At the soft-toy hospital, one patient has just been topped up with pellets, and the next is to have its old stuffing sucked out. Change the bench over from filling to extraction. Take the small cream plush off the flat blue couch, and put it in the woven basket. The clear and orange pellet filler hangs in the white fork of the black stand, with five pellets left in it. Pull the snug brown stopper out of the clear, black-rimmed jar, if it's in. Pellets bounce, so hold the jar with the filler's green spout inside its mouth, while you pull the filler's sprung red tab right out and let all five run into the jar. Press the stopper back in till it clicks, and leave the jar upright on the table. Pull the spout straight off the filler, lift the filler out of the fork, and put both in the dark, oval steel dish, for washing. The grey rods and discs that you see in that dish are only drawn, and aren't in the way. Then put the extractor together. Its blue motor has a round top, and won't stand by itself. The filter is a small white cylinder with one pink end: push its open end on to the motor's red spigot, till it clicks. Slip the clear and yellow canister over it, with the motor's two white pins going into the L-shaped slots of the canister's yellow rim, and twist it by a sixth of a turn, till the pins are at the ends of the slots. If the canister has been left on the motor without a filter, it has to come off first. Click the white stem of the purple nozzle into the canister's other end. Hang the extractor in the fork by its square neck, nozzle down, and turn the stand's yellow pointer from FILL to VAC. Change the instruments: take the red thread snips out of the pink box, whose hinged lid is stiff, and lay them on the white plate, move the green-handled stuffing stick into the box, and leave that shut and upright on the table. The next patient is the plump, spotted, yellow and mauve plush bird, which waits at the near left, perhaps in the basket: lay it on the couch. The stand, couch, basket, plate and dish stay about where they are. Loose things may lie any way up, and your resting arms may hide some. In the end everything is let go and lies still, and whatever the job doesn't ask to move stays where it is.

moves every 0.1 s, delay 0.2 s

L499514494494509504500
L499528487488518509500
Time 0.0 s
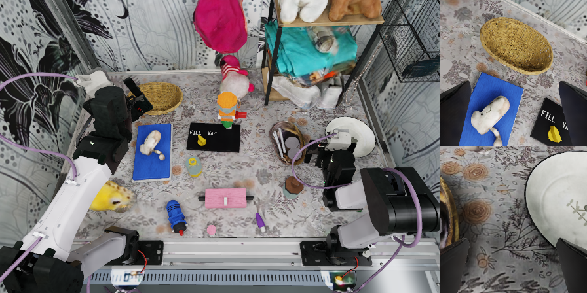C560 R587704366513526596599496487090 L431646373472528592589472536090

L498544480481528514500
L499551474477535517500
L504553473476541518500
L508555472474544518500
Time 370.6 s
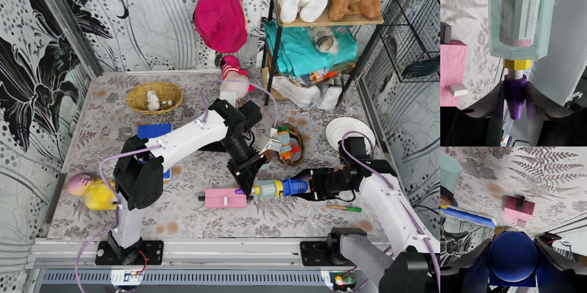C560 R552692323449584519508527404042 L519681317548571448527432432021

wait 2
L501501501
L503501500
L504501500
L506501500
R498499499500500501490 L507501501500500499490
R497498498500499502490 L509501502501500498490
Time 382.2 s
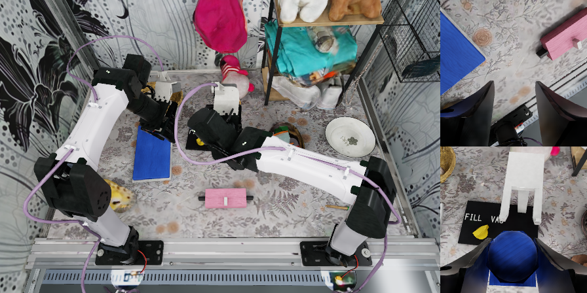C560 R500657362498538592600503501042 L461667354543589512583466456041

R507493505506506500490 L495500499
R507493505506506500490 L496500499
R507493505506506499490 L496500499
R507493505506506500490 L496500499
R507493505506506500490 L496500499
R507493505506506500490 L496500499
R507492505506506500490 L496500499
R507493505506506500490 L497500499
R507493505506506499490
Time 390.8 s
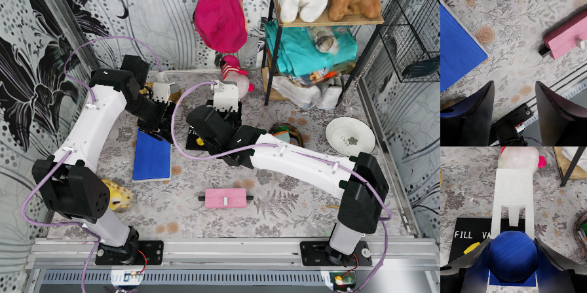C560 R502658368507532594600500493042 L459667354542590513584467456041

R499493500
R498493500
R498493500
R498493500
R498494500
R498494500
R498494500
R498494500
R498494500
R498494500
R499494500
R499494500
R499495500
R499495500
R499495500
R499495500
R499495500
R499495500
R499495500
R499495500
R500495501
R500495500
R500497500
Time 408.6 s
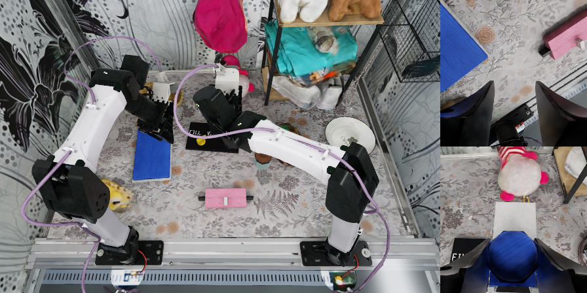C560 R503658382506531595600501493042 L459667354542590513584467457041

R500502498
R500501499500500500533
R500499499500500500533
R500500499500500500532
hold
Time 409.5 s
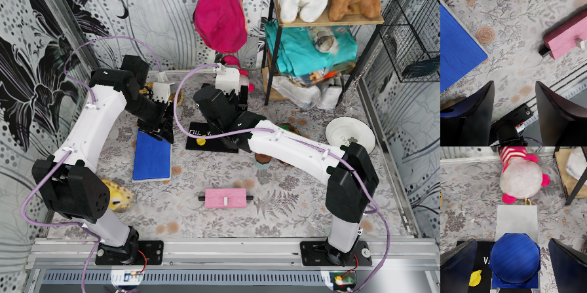C560 R502657382506530595600502493074 L459667354542590513584467457041

R506485458497500497500
R512479448496500497500
R540481454491500495500
R566489464486500492500
R587501474481500488500 L514511488503510502513
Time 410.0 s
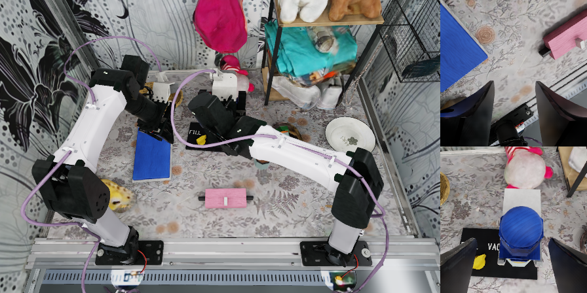C560 R501654373503532595600502496074 L459667354542590513584467457041

R593510479476498486500 L529521477505521505513
R587516480475496486500 L544533464508533508527
R578521477473494485500 L555537459512542510518
R563525480475492486500 L555540461515544510529
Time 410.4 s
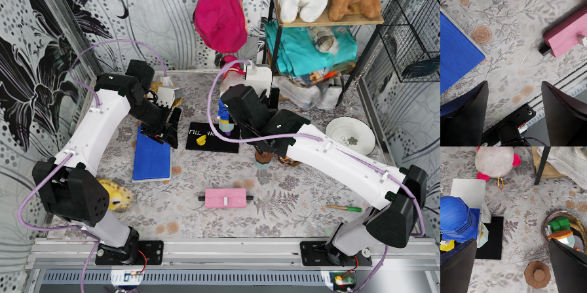C560 R528648367508545589600497493074 L466672347541591508578470445059

R553526484477492487500 L553541465516544510518
R534530494483492490500 L550539470516541509514
R519531502487493493500 L547537474516538508500
R506523501492494495500 L541534479514534507500
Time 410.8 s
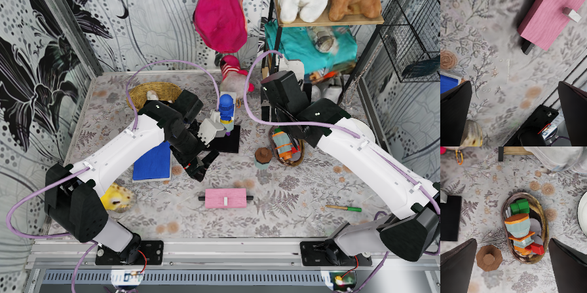C560 R544652366510558581599489495074 L482683333535594499550481416088

R500512501495495498500 L536535482512530507500
R498506500497496498500 L530533486510525507500
R499506499497497498500 L524530488508521507500
R500506499497498498500 L514522494506514506500
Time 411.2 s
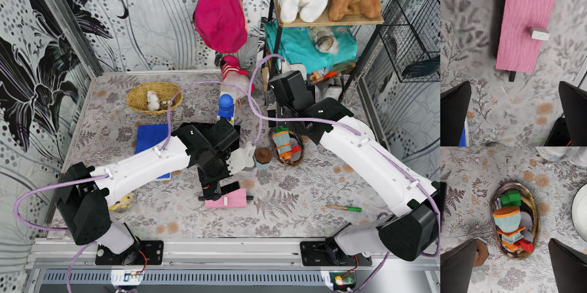C560 R547657367509563577599485501074 L497692323530595499515494401089

R501506498497499498500 L506515499504508504500
R501506498497499498500 L501510503503504503500
R502506498497499498500 L500508502502502503500
R501506498497499498500 L499508501502502503500
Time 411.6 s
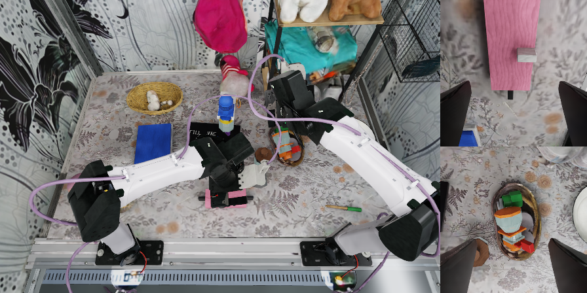C560 R547657367508563577599485502074 L501695321527596499504498400089

R502506498497499498500 L499508501501502503500
R502506498497500498500 L499508501501502503500
R502506498497500498500 L499508501501501503500
R502506498497500498500 L499509500501502503500
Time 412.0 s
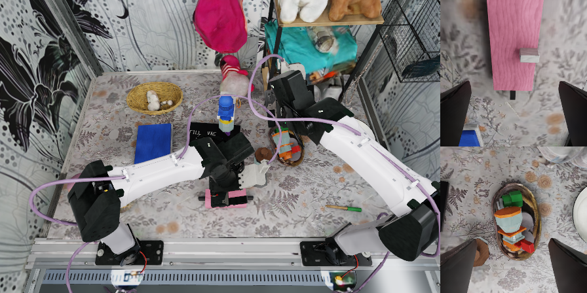C560 R547658367508563577599485502074 L501695321527596501504500400089

R502506498497500498500 L499508500501501503500
R502506498497500498500 L499508501
R502505498497500498500 L499509501
R502504498 L499509500
R502502497 L499508500
R502501497 L499508500
R502500497 L498509500
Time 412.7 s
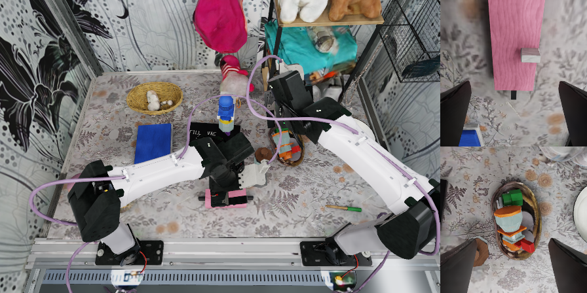C560 R547659367508564577599484502074 L501695321527596501504500400089

R502500497 L498508500
R502500497 L498509500
R502500498 L499508500
R502500498 L499508500500502503500
R502500498 L499508500
R501499498 L499508500
R501499499 L499508499500502503500
R501499499 L499508499
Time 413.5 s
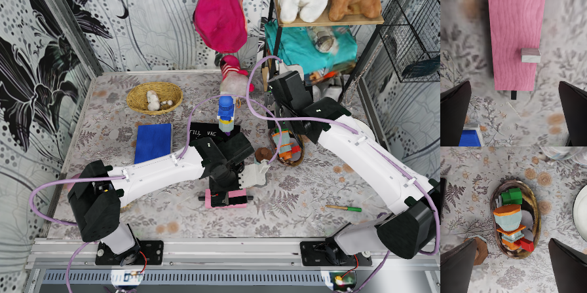C560 R547659367509564576599484502074 L501695321527596501504500400089

R501499499 L499508500
R501499499 L499507500
R501499499 L499506500
R501499499 L499506500
R501499499 L499506500
L499506500
L499506500
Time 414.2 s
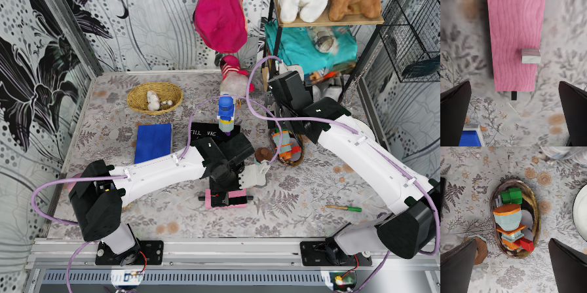C560 R547659367509565576599484502074 L501696321527596501503500400089

L499505500
R500498500 L499504499
R500498500 L500502499
R500497501
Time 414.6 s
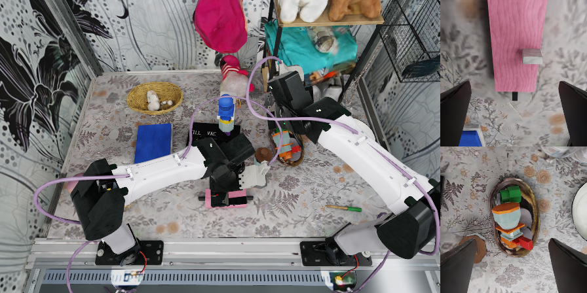C560 R548660366509565575599483502074 L500697322525597500503500400089

R500497501 L500501498
R500497501 L500501498
R499497501 L500501498
R499497501 L500501498
R499497501 L500501498
R499497500 L503514499500500500494
R499497501 L505524499500500500494
R499497501 L504526500
R499498500 L505525500
R499498500 L507520502
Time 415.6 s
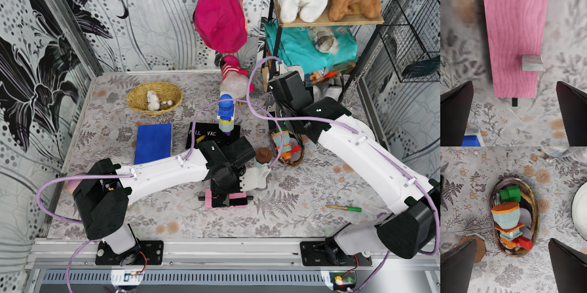C560 R548659366509565575599483502074 L501702321524597500501499400084

L508515503
L507515502
L505513502
L504511501
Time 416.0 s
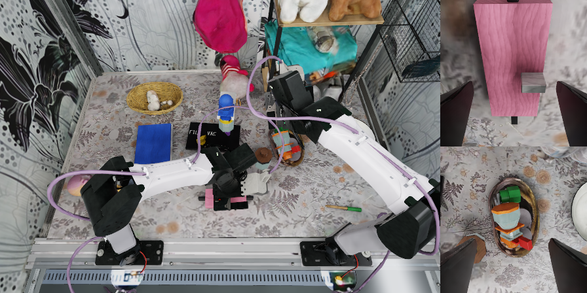C560 R548659366509565575599483502074 L502708321524597500501500400084

L503507500
L503507500
L502508500
L501510499
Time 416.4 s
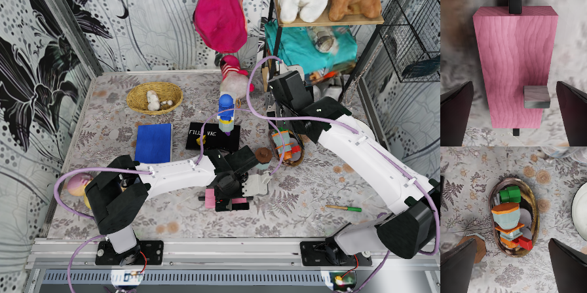C560 R548659366509565575599483502074 L503710322525597501500501400084

L501510499
L501507499
L501504500
hold
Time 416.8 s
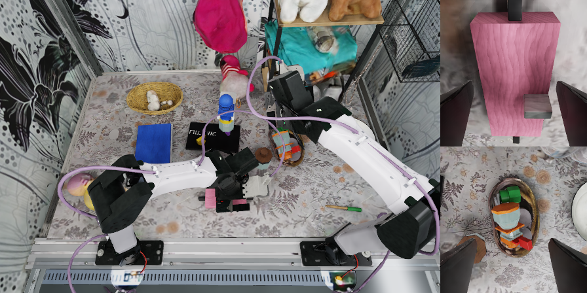C560 R548659366509565575599483502074 L504713322525597501500501400084

hold
L499502499
L498501499
L498501499
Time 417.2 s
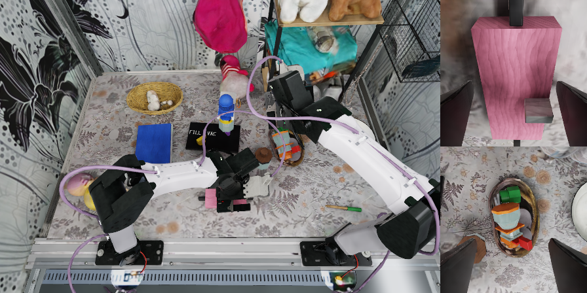C560 R548659366509565575599483502074 L504713322525597501500501400084

L499501499
hold
hold
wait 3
L499501499499500500460
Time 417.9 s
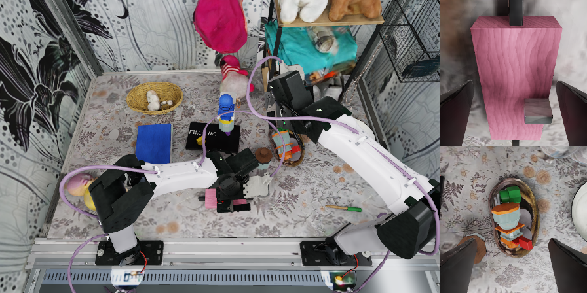C560 R548659366509565575599483502074 L504713322525597501501501400084

L499501499499500500460
L499500500499501500460
L499500500499501500460
L500500500500501500460
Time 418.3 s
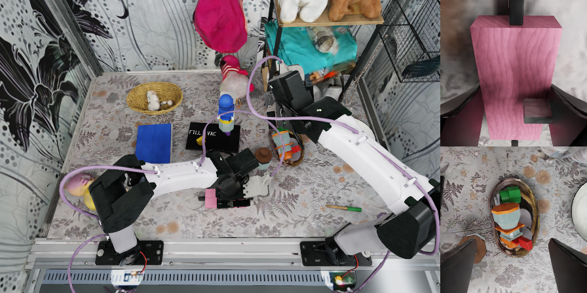C560 R548659366509565575599483502074 L504713321525597501502500400058

L499500500500501500460
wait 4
R514495500 L500483500
R529491501 L501466499
R536489500 L516463499500511500490
R537489498 L533460500501520498490
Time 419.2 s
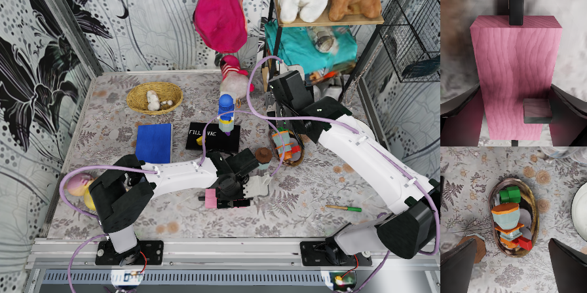C560 R550658367510565576599483502074 L503713321524597500502500400058

R520497496499496499500 L543475501503524495490
R507506496497495499500 L538497497501523497490
R499512497496495498500 L520515495499516499490
R498514497496496499500 L512517498499510499490
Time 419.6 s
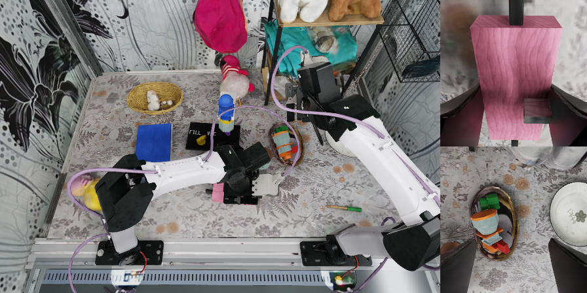C560 R560652367511562578599485498074 L511706322525597499488502401058

R499514497496497499500 L511510501500506496490
R499514497496498499500 L511508501500504495490
R499514497496498499500 L508506499500503496490
R500514498496498499500 L507503499499502497490
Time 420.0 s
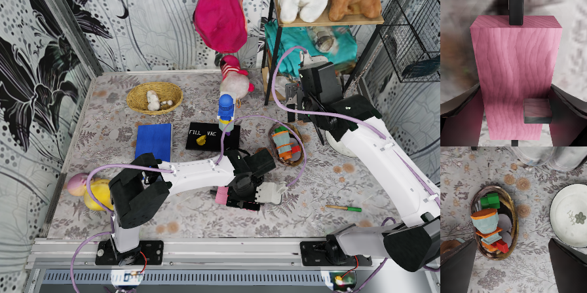C560 R560652367509562578599484501074 L513712321523597496478501402058

R500513498496498499500 L506501498499502497490
R499513498496498499500 L506501498499502497490
R500513498496499499500 L506501498499502498490
R500513498496499499500 L506501498499502498490
R500513498496499499500 L506501498499502498490
R500513498496499499500 L506501498499502498490
R500513498496499499500 L506501498499502498490
R500513498497499499500 L505501498
R500513498497499499500 L504500498
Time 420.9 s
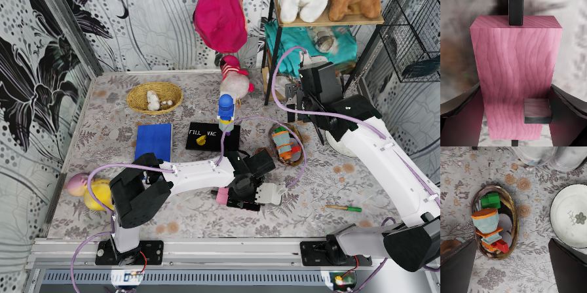C560 R559652367509562578599484501074 L514713321524597496478502403058

R500510498 L503500499
R500505500 L503500499
R500503500 L503500498
R500503500 L503500499
